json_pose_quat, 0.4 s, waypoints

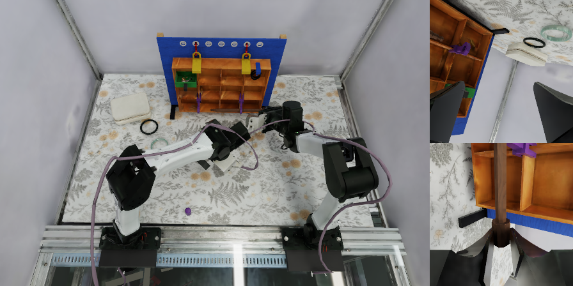R 465 -179 115, 74 49 -46, 52 0 85, 20. L 323 77 162, 59 24 -77, -66 69 -29, 91. Camera -176 25 981, 50 0 -87, 0 -100 0
{"right": {"position": [0.465, -0.179, 0.115], "rotation": [0.176, 0.510, 0.684, 0.491], "gripper": 0.020}, "left": {"position": [0.323, 0.077, 0.162], "rotation": [0.339, -0.393, 0.855, -0.016], "gripper": 0.091}}

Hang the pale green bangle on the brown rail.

{"right": {"gripper": 0.009}, "left": {"position": [0.339, 0.150, 0.173], "rotation": [0.273, -0.390, 0.876, 0.076], "gripper": 0.092}}
